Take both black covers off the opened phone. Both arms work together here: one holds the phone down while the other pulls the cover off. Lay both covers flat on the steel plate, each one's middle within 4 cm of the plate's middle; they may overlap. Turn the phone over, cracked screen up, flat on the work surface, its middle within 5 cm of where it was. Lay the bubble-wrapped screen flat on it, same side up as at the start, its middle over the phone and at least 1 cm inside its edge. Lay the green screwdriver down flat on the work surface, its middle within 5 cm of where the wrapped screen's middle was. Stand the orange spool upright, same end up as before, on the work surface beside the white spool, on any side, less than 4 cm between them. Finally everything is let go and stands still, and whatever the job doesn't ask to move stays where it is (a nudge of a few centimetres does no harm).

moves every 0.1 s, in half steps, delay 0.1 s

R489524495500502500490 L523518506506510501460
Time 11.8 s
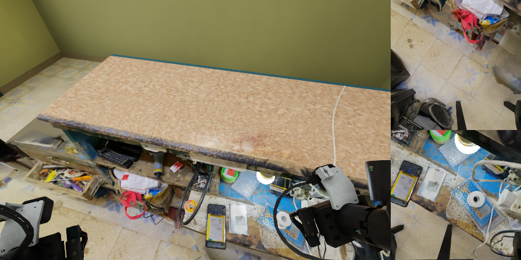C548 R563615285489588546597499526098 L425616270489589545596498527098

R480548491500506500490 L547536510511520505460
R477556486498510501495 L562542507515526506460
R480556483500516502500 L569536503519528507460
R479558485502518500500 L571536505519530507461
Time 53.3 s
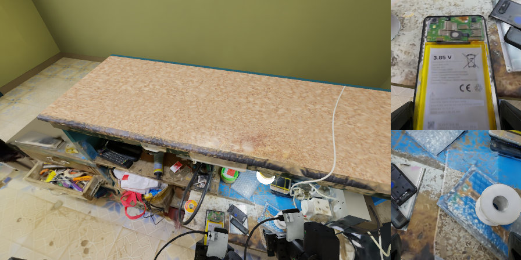C548 R564671288494575566600500509090 L513687285511569572599502484072

R472472512498510533500 L529394509497498437490
R466466514496512540500 L525406514495492435490
R462468513495514544500 L525412516494490433490
R460466513495514546500 L524416520494488433490
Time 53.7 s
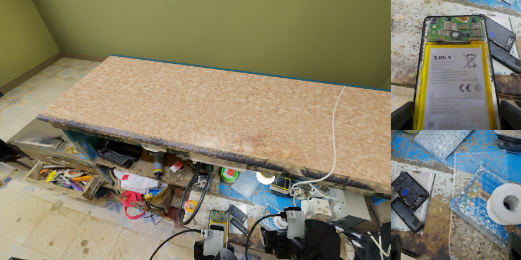C548 R561668289487575564599514503090 L515679283527570567596479483072

R459464515494516548500 L523414522494486431490
R457462514494514548500 L525410525495484429490
R457462514494514548500 L525408525495484429490
R455462516496514549500 L525406525495484429490
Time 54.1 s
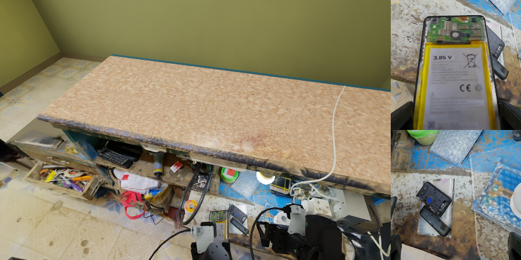C548 R556665290477574563593536493090 L515678283538568562590456493072

R455462516496514549500 L523404524494484431490
R455464516496514549500 L521404524494484431490
R454466518494514548500 L521402524495484429490
R453470515494514548500 L521402524495484429490
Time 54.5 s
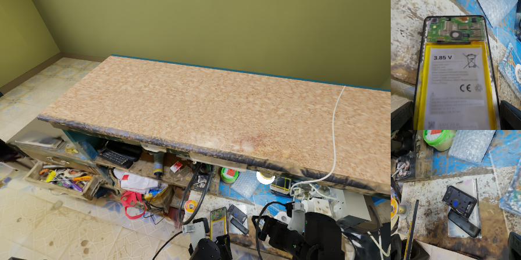C548 R551661292466568565582555485090 L516676285549563560576436506072

R453476513492514548500 L519402523494484431490
R454484511490514547500 L517400523494486431490
R455496507487514546500 L515402522494486433490
R454508503484514548500 L516404520494486433490
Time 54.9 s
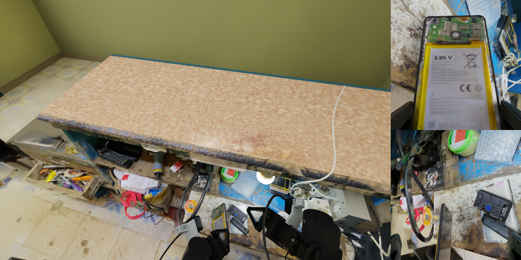C548 R544656296456558568566573481090 L517672286558554560557420518072

R454516503482516547500 L516406518493486435490
R456518502480516547500 L512410517491486434490
R458520502478516546500 L510416519489488436490
R466522504479516542500 L508422518490488440490
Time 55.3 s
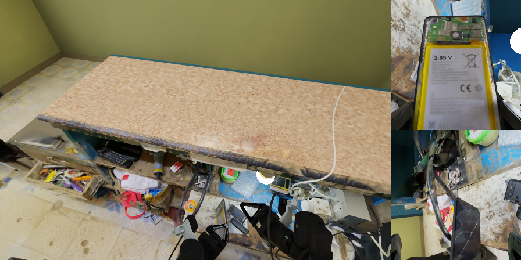C548 R538654297448549570549584477090 L518667287565544562536410526072

R470522503480516538500 L508428516491490446490
R477522503482514531500 L507432514493492451490
R487522501483512519500 L506434516497494462490
R491522502486510515500 L504436516498496465490
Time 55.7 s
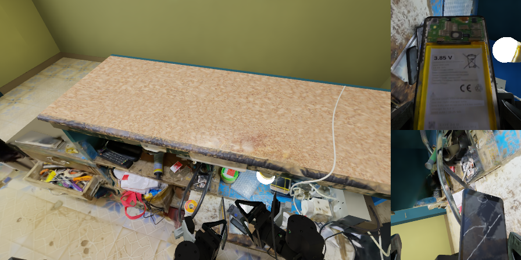C548 R531654299441540570527591470090 L518665288569534564512407536072

R489518503490510516500 L504432516502496466490
R487520503490510516500 L504430516503494464490
R487522503487510518500 L504432516501494463490
R491522502488510514500 L504434516502496467490
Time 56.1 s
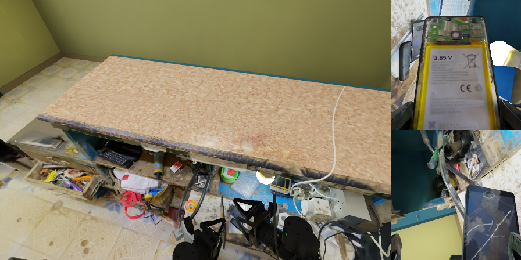C548 R529654300440536571517593467090 L518663289571529564502408540072

R496520499490508508500 L505436514505498472490
R500520498493506502500 L503436513510498478490
R502516500 L503436513511498482490
R500516498 L503438513510500484490
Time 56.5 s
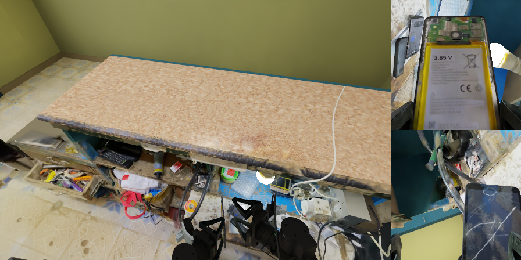C548 R528655300440535572511592464090 L519663289571527565496410543072

R500516498 L503438513512500484490
R500514498 L503438513512500484490
R500506500 L506442510513500489490
L506454508510500492490
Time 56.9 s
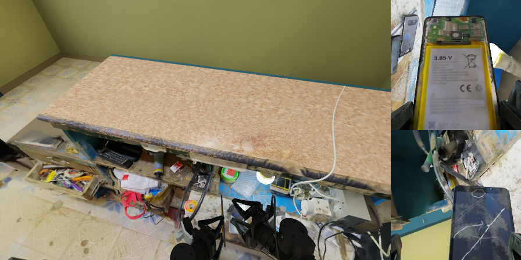C548 R528656300441537572511592462090 L518660290572524565492410542072

L506468510507500496490
L504482507
L501492502
hold
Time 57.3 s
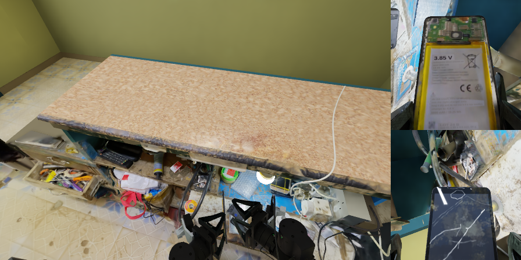C548 R528657300441537572511592462090 L519656291572520566489409539072

hold
hold
hold
hold
R489506503498496501500
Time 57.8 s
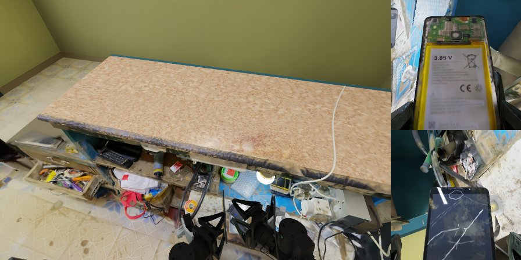C548 R528657300441537572511592462090 L519655291572519566489408539072

R480512507496496501500
R478518507494494501500
R482512508
R485504509
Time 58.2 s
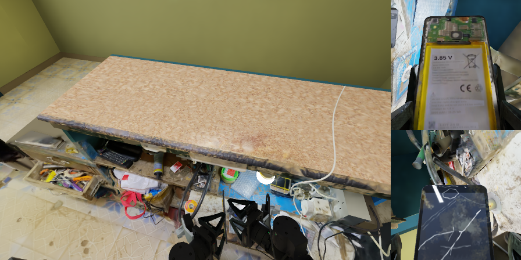C548 R525659301439539569513591460090 L519655291572519566489408539072

R487502509
R487498509
R487498511
R489496512
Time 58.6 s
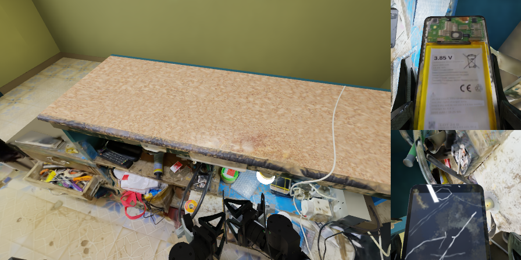C548 R522661301439540568513590459090 L519655291572519566489409539072

R493494511
R498490510
R500488508
R500486508
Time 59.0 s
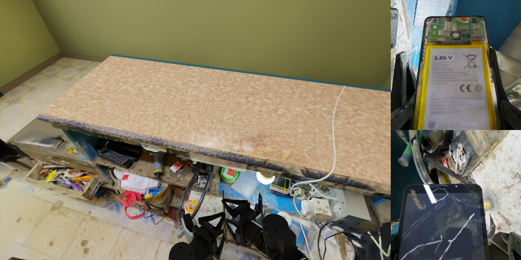C548 R521662302439540568514590459090 L519655291572520566489409539072

R498486508
R498486508
R498486508
R499486506
R499486506
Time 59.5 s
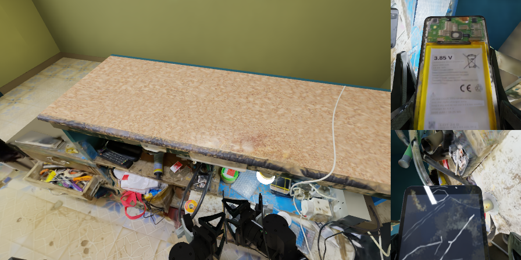C548 R521662302439540569513590459090 L519655291572520566489409539072

R499490506
R499494504
hold
hold
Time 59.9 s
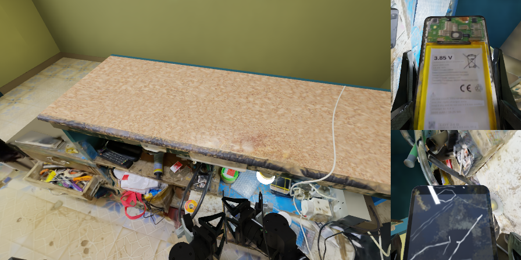C548 R521661303439539569513591460090 L519655291572520566489408539072

hold
hold
R500500500500500502467
R500498500500500502467
R500500498500500500484
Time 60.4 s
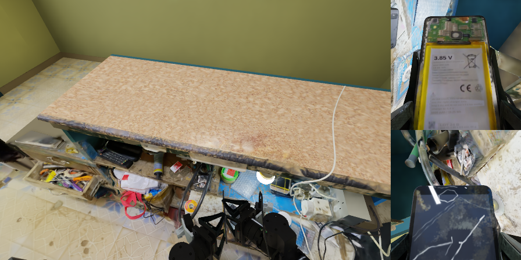C548 R521661303439539569512591460073 L519656291572520566489409539072

R500500498500500500484
R500500498500500500484
hold
L500500500500500498521
L500500500500500498521
L479500495500500500513
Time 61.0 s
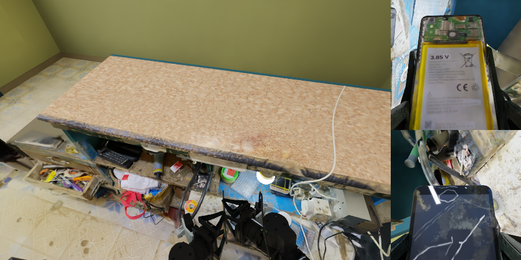C548 R521661303439539569512591460073 L519655291573519566489408538079

L457508489
L434500484495498503500
L419496478493496504500
R513506497501498488490 L424500467486500505500
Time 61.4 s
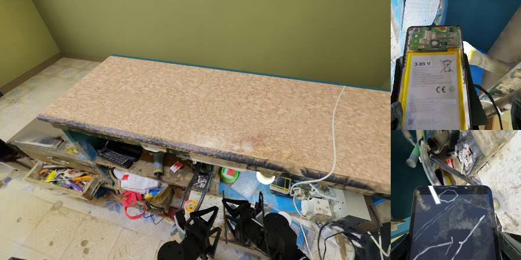C548 R521660303439539569511591459073 L512649292571516569486407535092

R526510494502496476490 L429504462482502506500
R532500496507492471490 L435504463482502506500
R519484505516490469490 L435504478483500504500
R508480510519488465490 L435504496483500504500
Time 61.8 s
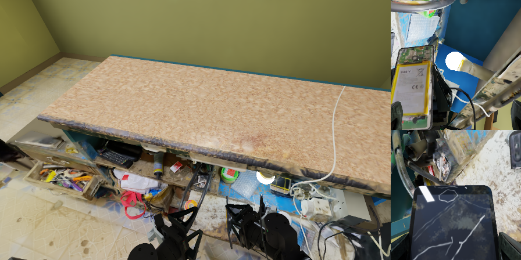C548 R526666300444550566524586455073 L497645289566522572486409540092

R501484511518488469490 L452504505485502502500
R495488511516490469490 L459500523489504501500
R489494512512490466490 L462508538489504501500
R486498513511492466490 L459520548485502502500
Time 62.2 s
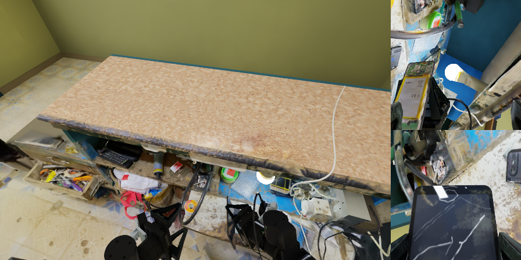C548 R527666300448555566538584460073 L488643291563527573486412545092

R490500514511494466490 L460534552481500503500
R492502515511494466490 L461536556481500502500
R492502515511494466490 L460536560483500502500
R490504516512494460490 L476534537485502501500
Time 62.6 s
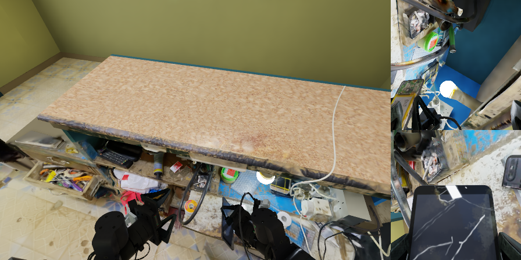C548 R524668300456563564556575465073 L478643303559533574486414549092

R490506516511494453490 L493532513490504500500
R489508518512494450490 L504528499490506498500
R491508520515494448490 L505528497490504498500
R493508521515494448490 L505528497490504498500
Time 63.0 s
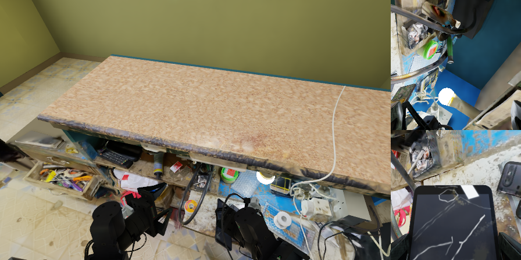C548 R521671300467570563574560471073 L476643306558534574486415550092

R493510519513494446490 L505530497490504498500
R493508519513494446490 L503526497490504498500
R493508519515494446490 L503518497492502498500
R495508519515494446490 L500508498
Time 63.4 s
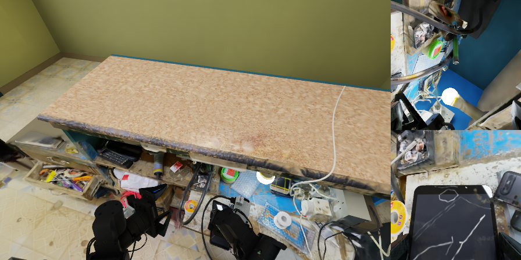C548 R519675301481575564588541478073 L476646306560536572486416553092

R496508517515494446490
R493510519515494448490
R493512521515496448490
R492522525512498458490
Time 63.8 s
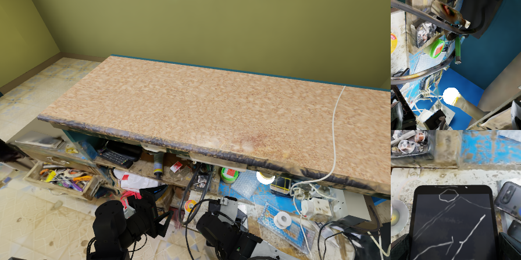C548 R517679302499575566598514486073 L476647306560537571486417554092

R491528527512498468490
R497518522511500480490
R498518518509500488490
R496516517508502494490
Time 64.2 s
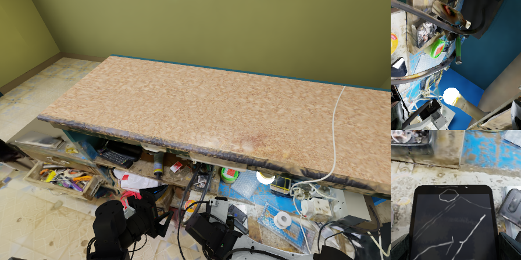C548 R515684305508573568599500489073 L476647306560537571486417555092

R497524514506502493490
R500524510504502493490
R502514509503502495490
R504512507503502495490
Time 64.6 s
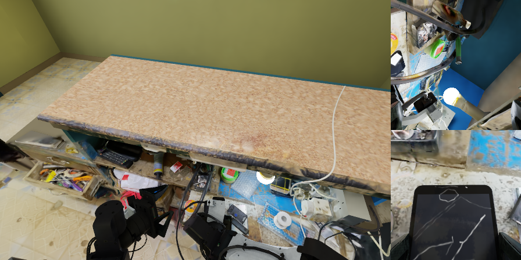C548 R514687306508572569599499489073 L476647306560537571486417555092

R504514507503502495490
R505520505503502495490
R507522504503504495490
R510520502502504492490
